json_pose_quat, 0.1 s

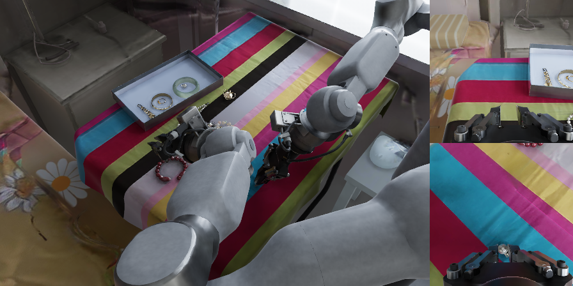R 346 80 11, 31 30 -90, 70 -71 0, 12. L 587 203 93, 82 -1 -57, -1 -100 0, 21. Camera 79 547 841, 41 -46 -79, -75 -66 0
{"right": {"position": [0.346, 0.080, 0.011], "rotation": [0.083, -0.902, -0.371, -0.203], "gripper": 0.012}, "left": {"position": [0.587, 0.203, 0.093], "rotation": [0.002, 0.887, -0.003, 0.462], "gripper": 0.021}}

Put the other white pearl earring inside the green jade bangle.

{"right": {"position": [0.345, 0.080, 0.011], "rotation": [0.083, -0.903, -0.370, -0.202], "gripper": 0.009}, "left": {"rotation": [0.003, 0.887, -0.003, 0.463]}}
